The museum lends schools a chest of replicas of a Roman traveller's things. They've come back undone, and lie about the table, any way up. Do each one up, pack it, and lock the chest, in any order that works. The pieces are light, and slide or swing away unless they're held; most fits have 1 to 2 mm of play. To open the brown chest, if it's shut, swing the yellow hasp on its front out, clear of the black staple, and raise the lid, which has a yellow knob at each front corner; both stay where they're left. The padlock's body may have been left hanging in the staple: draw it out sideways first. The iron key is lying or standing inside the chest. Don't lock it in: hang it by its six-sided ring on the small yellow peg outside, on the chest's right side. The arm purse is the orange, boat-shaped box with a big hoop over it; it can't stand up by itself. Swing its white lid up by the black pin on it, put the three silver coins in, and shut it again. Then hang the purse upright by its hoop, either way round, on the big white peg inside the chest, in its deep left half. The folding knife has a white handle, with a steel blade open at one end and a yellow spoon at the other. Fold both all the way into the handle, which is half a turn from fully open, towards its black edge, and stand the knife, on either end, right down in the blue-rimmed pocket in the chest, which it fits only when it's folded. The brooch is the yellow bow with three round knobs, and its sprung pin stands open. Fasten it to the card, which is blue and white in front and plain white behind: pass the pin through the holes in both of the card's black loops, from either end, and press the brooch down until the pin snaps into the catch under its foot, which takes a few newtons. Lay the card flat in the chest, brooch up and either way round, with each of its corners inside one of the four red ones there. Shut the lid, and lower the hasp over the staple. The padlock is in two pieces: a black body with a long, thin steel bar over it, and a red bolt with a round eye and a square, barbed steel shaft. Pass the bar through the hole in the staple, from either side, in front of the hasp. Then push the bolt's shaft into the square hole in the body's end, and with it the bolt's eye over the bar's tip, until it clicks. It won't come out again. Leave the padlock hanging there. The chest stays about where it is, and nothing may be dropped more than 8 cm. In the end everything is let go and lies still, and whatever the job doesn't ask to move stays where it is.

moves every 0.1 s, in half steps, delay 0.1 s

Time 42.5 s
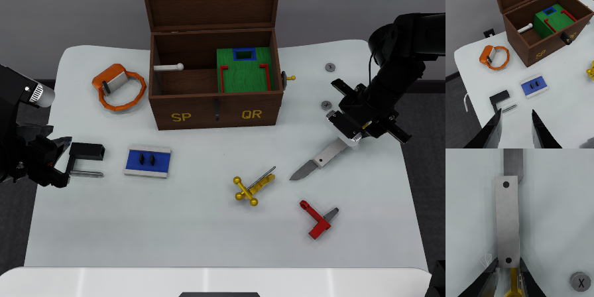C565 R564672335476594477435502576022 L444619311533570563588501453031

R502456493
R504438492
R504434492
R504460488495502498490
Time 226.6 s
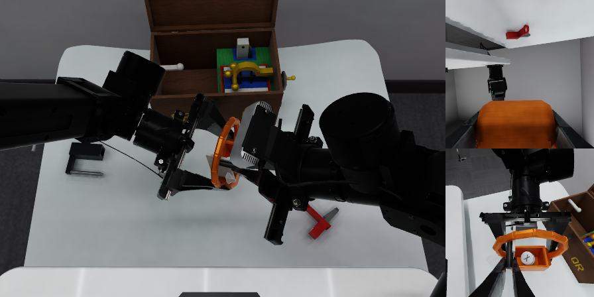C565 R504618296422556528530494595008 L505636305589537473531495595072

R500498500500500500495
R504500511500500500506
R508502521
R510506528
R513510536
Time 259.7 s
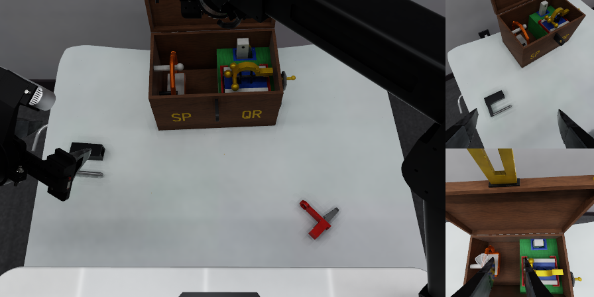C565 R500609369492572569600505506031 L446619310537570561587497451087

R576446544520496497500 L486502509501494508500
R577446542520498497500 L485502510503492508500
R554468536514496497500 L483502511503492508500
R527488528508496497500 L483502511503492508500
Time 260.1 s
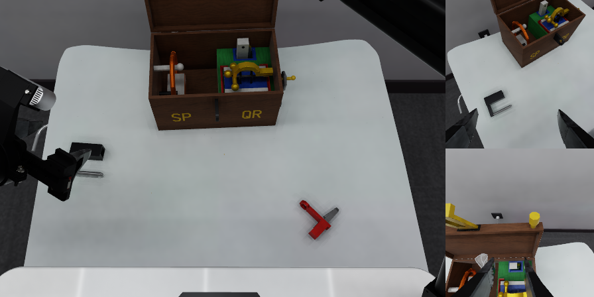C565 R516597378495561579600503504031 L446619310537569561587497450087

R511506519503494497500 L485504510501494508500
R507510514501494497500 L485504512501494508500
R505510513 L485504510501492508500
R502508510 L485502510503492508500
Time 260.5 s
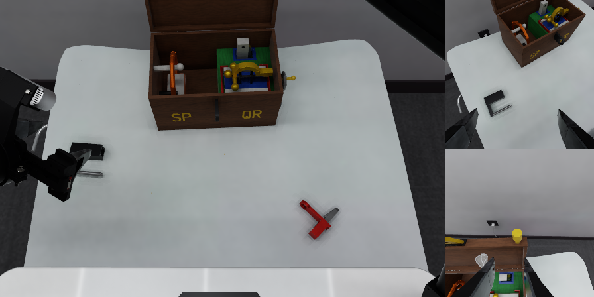C565 R519596381496558581600500505031 L446619310537570561587497450087

R502508510500494500500 L483502511503492509500
R502508512 L483502513501494508500
R502510512501494502500 L483504513501494508500
R498510507 L485502510503494508500
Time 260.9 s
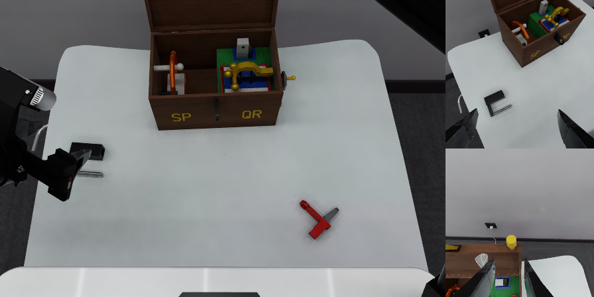C565 R521596383496557582600500505031 L446619310537570561587497451087

R492512503 L486500509503494508500
R491510499496494501500 L486500509503494508500
R491510499496496501500 L485502510503494508500
R491510499496496501500 L485502510501492508500
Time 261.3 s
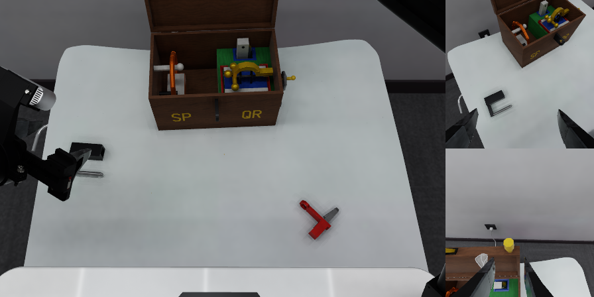C565 R521596384496556583600500505031 L446619310537570561587497450087

R493512498496496501500 L485504510501494508500
R493514498496494500500 L483504511501492508500
R493514498496496500500 L485502510503492508500
R491514499496496501500 L485502510503494508500
R493514498496496501500 L483504511501492508500
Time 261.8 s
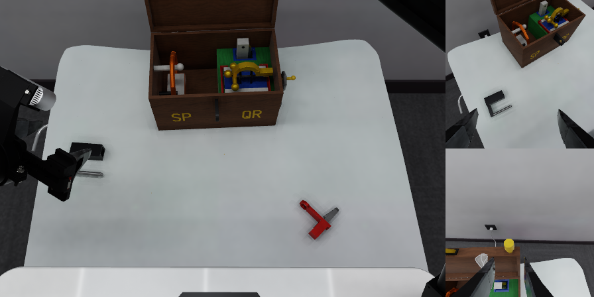C565 R521595384496556583600500505031 L446618310537569562587497450087

R493514498496496500500 L485504512501494508500
R491512499496496501500 L485504510501494508500
R493512498496496501500 L485502510503492508500
R493512498496496501500 L485502510503494508500
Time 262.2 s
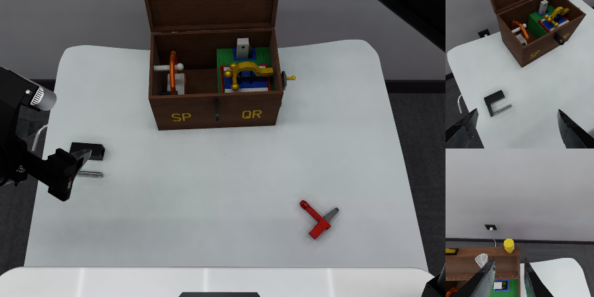C565 R521595384496556583600500505031 L446619310537570561587497450087

R493514498496496500500 L483502511503492508500
R491512499496496501500 L485504512501492508500
R493512498496496501500 L485504512501494508500
R493514498496496500500 L483504511501492508500
R491512499496496501500 L483502511503492508500
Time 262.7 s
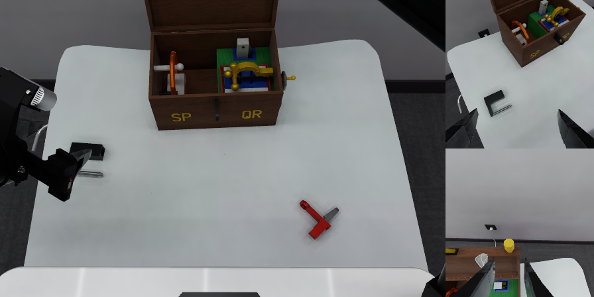C565 R521595384496556583600500505031 L446619310537570561587497450087

R493512498496496501500 L485500510503494508500
R489518498494494500500 L485502510503494508500
R486524497492492501500 L485502512503494508500
R483526495490490502500 L485502512501494508500
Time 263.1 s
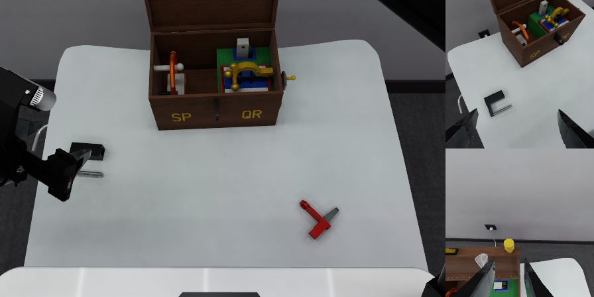C565 R521595384496556583600500505031 L446619310537570561587497450087

R489518498494494500500 L485502512501494508500
R497508499498498501500 L485502510503494508500
R498506501 L485500510503494508500
R496508501 L485502510503494508500
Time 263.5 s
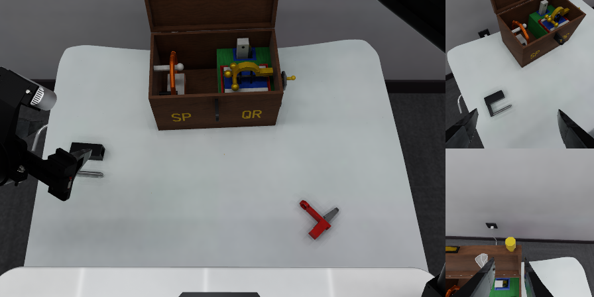C565 R521596383495557582600500506031 L446619310537570561587497450087

R496508500 L485502510503494508500
R496508500 L486502509503494508500
R496508500 L486502509501494508500
R496508500 L485504510501494508500
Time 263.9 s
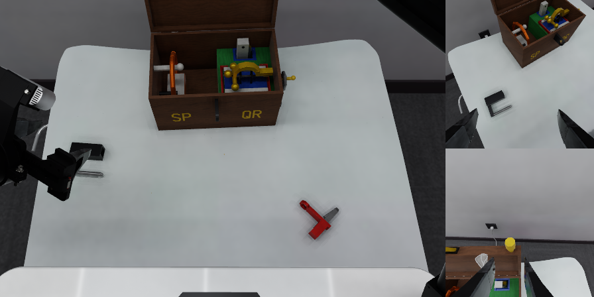C565 R521596384495557582600500506031 L446619310537570561587497450087

R496508500 L485504510501492508500
R496508500 L485502510503494508500
R496508500 L485502510503494508500
R496508500 L485504510501494508500
R496506500 L485504510501494508500
R497506499 L485504510501494508500
R497506499 L485502510503494508500
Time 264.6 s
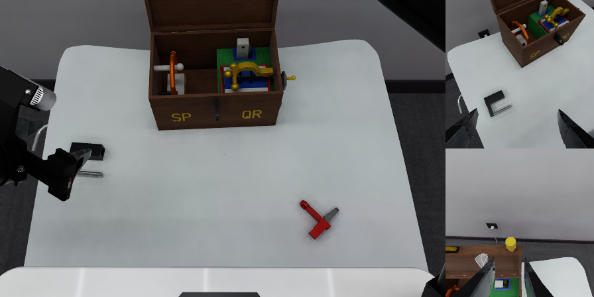C565 R521596383495557582600500506031 L446619310537570561587497450087

R497506499 L485502510503494508500
R496504501 L485502510503494508500
R496502501 L485504510501494508500
L486504509501494508500
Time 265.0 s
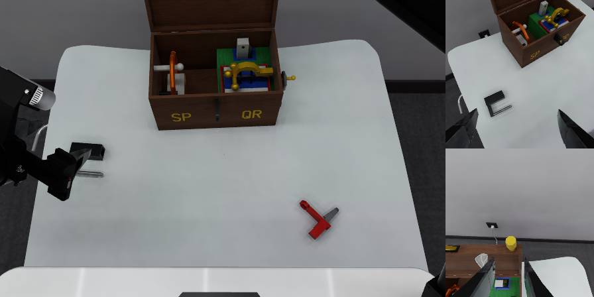C565 R521597383495557582600500506031 L445619310537570561587498451087

L488502509503494508500
L488500509502494506500
L488500509502494506500
L490502508502496506500
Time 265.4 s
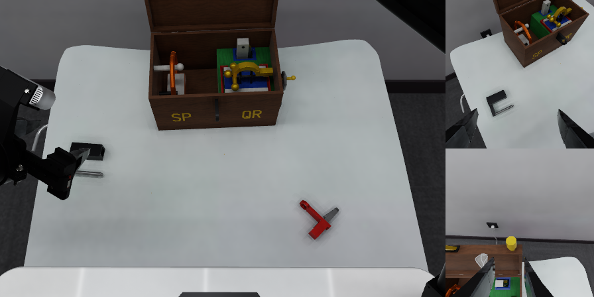C565 R521597383494557582600501507031 L445619310536570562587498451087

L490502508502496506500
L490502508502494506500
L489502506500494506500
L488502507500494504500
L488502507500496504500
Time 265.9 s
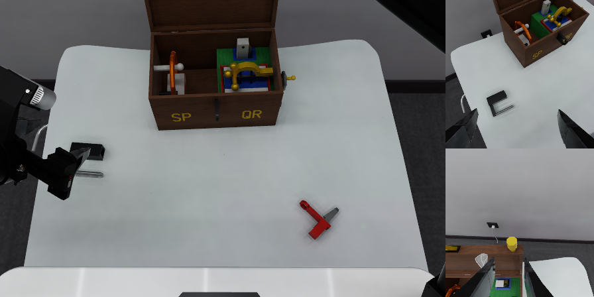C565 R520597384494557582600501507031 L445619310535570562587499451087

L491502505
L491500505501496504500
L491500505501496504500
L491500505501496504500
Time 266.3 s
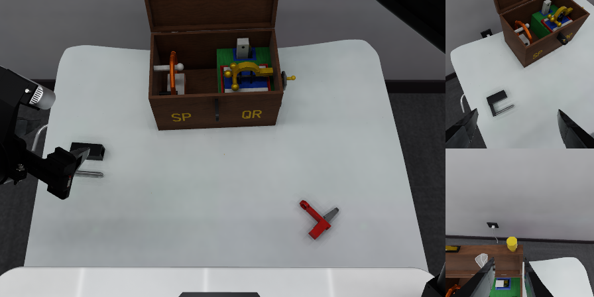C565 R520597384494557582600501507031 L445619310536570562587499451087

L491502505500496504500
L491502505500496506500
R499516520 L491502505500496504500
R497530539501500497500 L489502506502496506500
R497532544 L489500506502496506500
R497522537 L491500505501496504500
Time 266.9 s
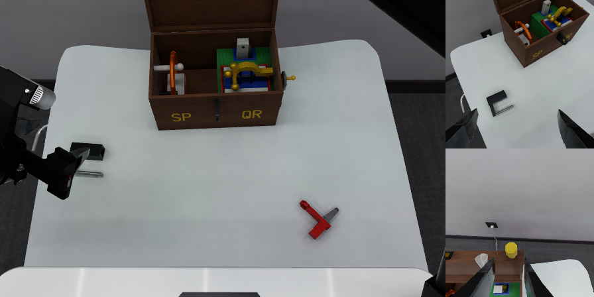C565 R521603389495559581600499507031 L445619310536570562587499451087

R496502523504500500494 L491502505500496504500
R497496510504500500494 L491502505500496504500
R499494503503500501488 L491502505500496504500
R499494503503500501488 L491502505500496504500
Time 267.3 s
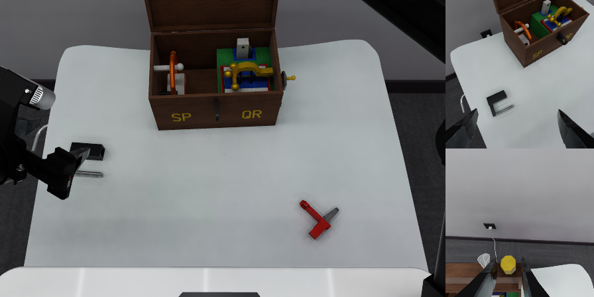C565 R520603391495558581600499507022 L445619310536570562587499451087

R500496500503500501488 L489502506500496504500
R498496501503500501491 L491500505501496504500
R500496500503500501492 L493498505501496504500
R500496500503500501495 L493500505501496504500
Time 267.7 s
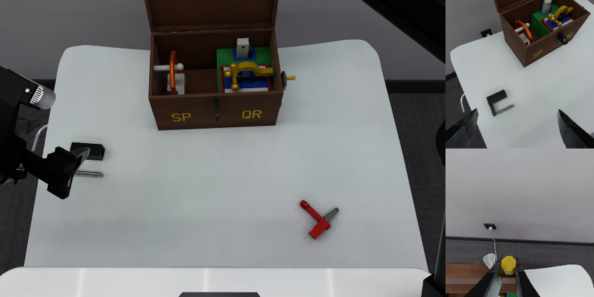C565 R520603391495558582600499507014 L445619310535570562587499452087

R498496501503500501495 L491500505501496504500
R501494487503500501504 L491500505
R502492471 L493500505
R502492454 L493500505
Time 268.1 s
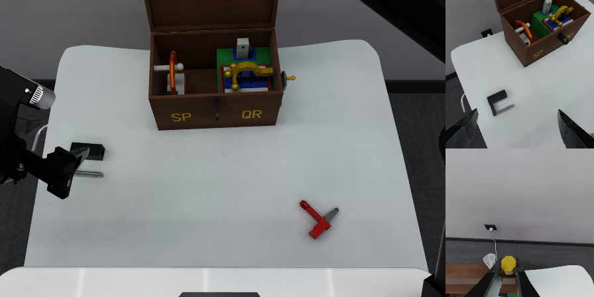C565 R520603390494556583600500507014 L445619310535570562588499452087

R503494445 L493500505
R504498435 L493500505
R503502428 L493500505
R505508426 L493500505
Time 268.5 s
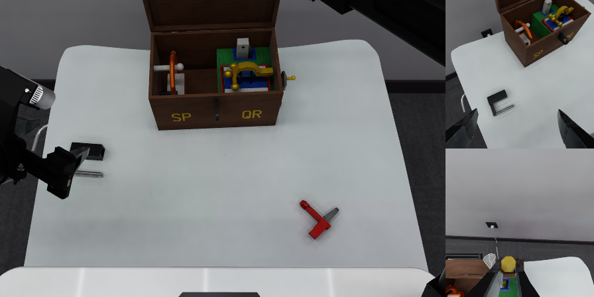C565 R521603379494556583600500507014 L445619310535570562588499452087

R503512428497500499500 L493500505
R504520430 L493500505
R504524430 L495500504
R504530430 L495500504
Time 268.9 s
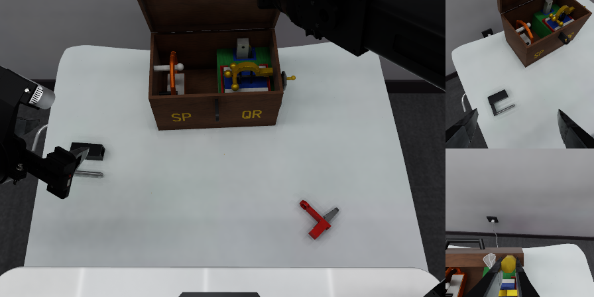C565 R521606367494556583600500507014 L445619311535570562588499452087

R504536435 L495500504
R504542437 L495500504
R503546439 L495500504
R503552444 L495500504
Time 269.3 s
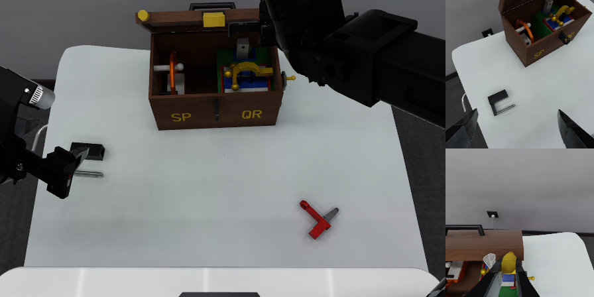C565 R522612356494555583600500507014 L444619311535570562588499452087

R504558447 L495500504
R503564450 L495500504
R504570452495500498500
R504574458493500498500
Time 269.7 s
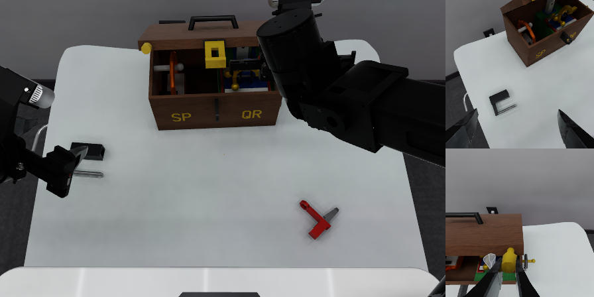C565 R522620348495554584600500506014 L444619311533570563588500453087

R503578463493500498500
R503576469493500498500
R504572475495500498500
R503560484
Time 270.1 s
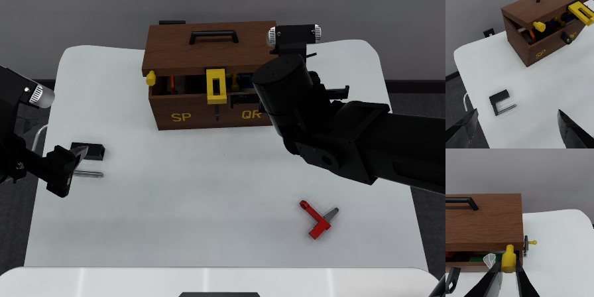C565 R523632342495556583600500506014 L444619311533570563588500453087

R502552489
R502548493
R500544496
R501540497
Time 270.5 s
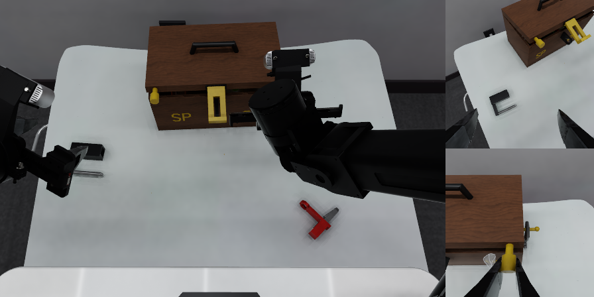C565 R523641341495557582600499506014 L444619311533570563588500453087

R502534499
R500520500
R500510500
R500500500498498501518
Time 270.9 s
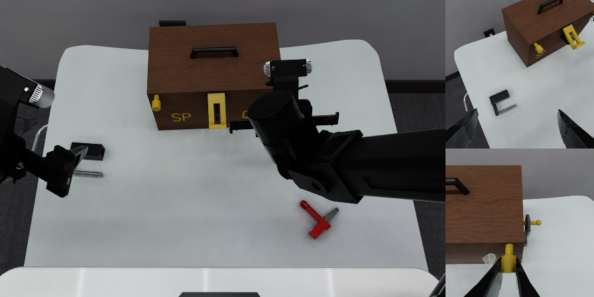C565 R523644340496556583600499506014 L444619311533570563588500453087

R502490499496498501518
R502490499498500501512
R502492499
R505486483
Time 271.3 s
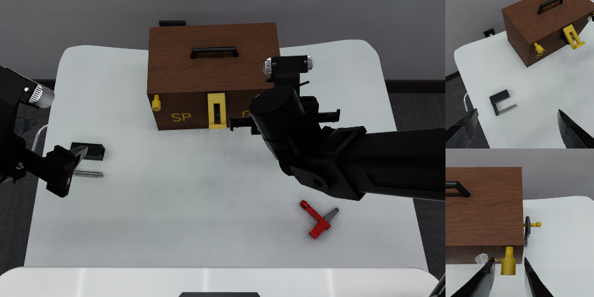C565 R523643341495557582600500507031 L444619311533570563588500453087

R503470469
R504462460
R511466460
R512482474
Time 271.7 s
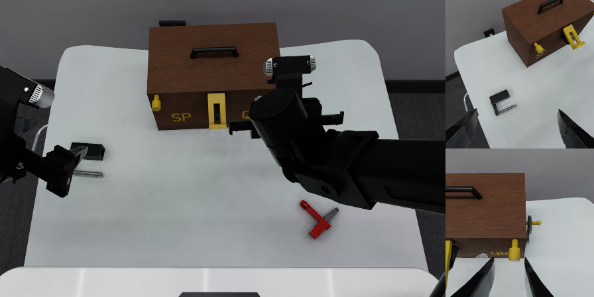C565 R522636334493557582600501508031 L444619311533570563588500453087

R510496488
R509504495
R508502497
R508500497
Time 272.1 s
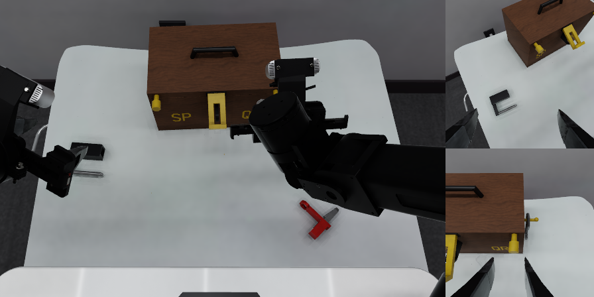C565 R523636334494557582600500508031 L444619311533570563588500453087

R506500498
R506500500
R506500500
R506500500
R506500500
R506500500
R506500498
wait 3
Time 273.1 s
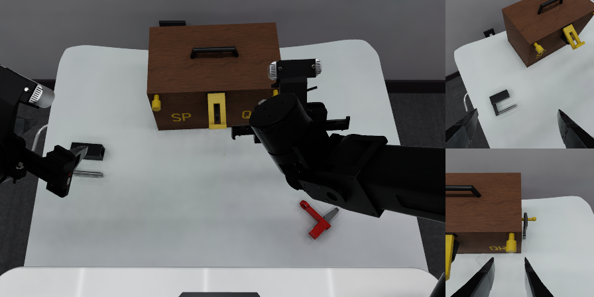C565 R523636333495557582600500506031 L444619311533570563588500453087

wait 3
R479490482496500500486
R455482465491498499486
R451480460490498502492
R450494467487502500500
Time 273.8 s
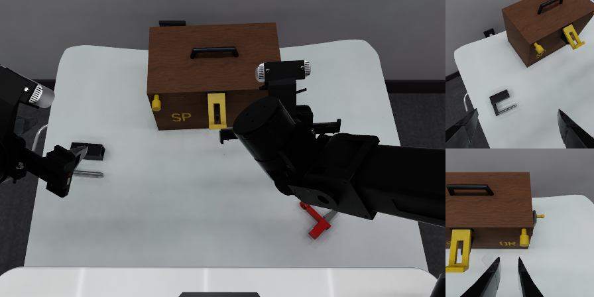C565 R516632328493559580600501508018 L444619311533570563588500453087

R444506476485502499500
R444508480487502499500
R460508485489502498500
R469512492493502498500
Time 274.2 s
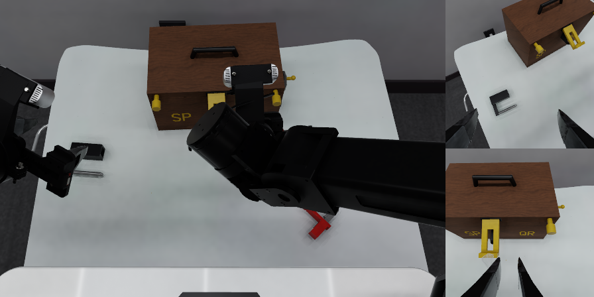C565 R506633325493565575600501508018 L444619311533570563588500453087

R475516501493502498500
R475516503
R479514501
R481514501496500500500
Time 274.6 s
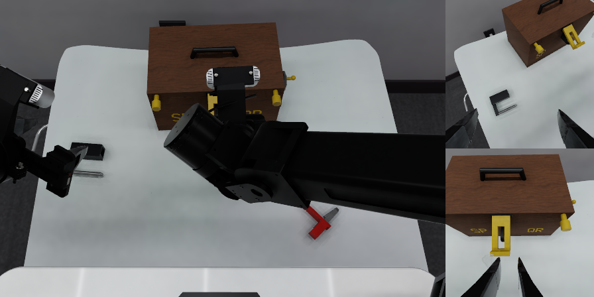C565 R502635325495567574600501507018 L444619311533570563588500453087

R484510502
R485510501496500500500
R485512499
R482512498496498500500
